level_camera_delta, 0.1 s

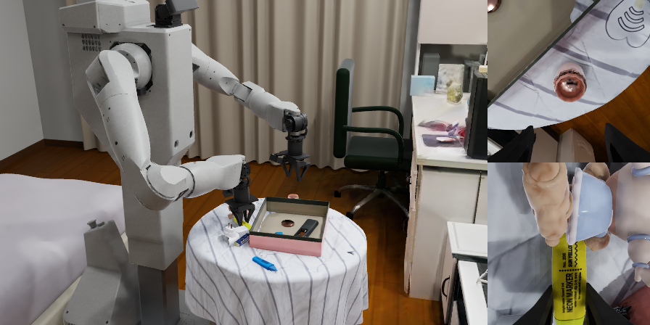R -1 871 1763, 7 100 3, 86 -7 51, 26. L 190 754 1918, 0 100 0, -57 0 82, 59. Camera 888, 0 34 94, 100 0 0

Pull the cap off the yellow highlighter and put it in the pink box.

R500495498500500500474 L497497492495506498501
